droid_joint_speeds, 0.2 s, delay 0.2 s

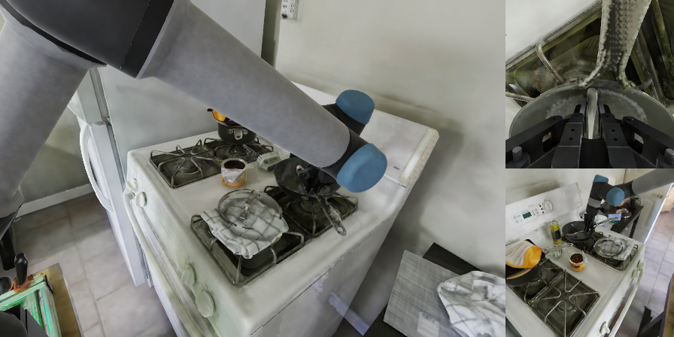R joints -199 -52 84 -125 -74 101, 735 -40 73, 14 24 -96, -87 50 0, 12. Camera 221 -357 492, 55 64 -54, 78 -62 7

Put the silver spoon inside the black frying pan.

[0.00, 0.01, 0.01, 0.00, 0.00, 0.00, 0.69]
